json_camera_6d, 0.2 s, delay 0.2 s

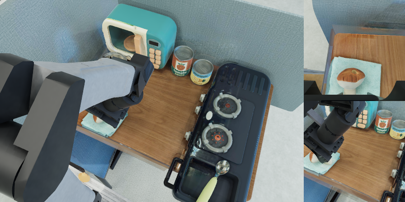R -117 42 647, -56 20 81, 37 -81 45, 46. Camera 607, 0 -52 -86
{"arm": {"position": [-0.117, 0.042, 0.647], "rotation": [-0.742, -0.552, -0.380, 0.371, -0.810, 0.454], "gripper": 0.046}}

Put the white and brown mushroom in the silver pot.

{"arm": {"position": [-0.122, 0.057, 0.652], "rotation": [-0.731, -0.576, -0.365, 0.381, -0.789, 0.483], "gripper": 0.045}}
